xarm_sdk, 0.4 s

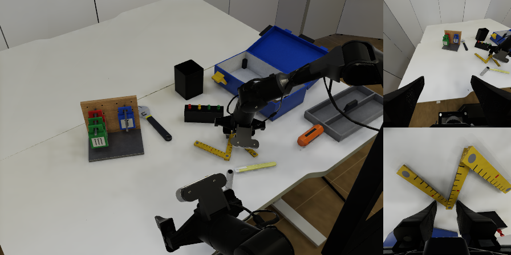R 364 -40 17, 32 -14 -94, 59 80 8, 40. L 102 313 228, 85 2 -53, -1 -100 -7, 100. Camera -230 524 803, 61 -41 -68, -56 -83 0
right.set_servo_cartesian([364.5, -39.5, 16.9, 174.9, 19.5, 141.7])
right.set_gripper_position(344)
left.set_servo_cartesian([102.3, 312.9, 228.3, -172.6, -57.9, -7.2])
left.set_gripper_position(850)

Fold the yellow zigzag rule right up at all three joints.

right.set_servo_cartesian([364.0, -28.2, 16.3, 178.3, -10.8, 126.2])
right.set_gripper_position(261)
left.set_servo_cartesian([102.4, 312.9, 228.4, -172.6, -58.0, -7.1])
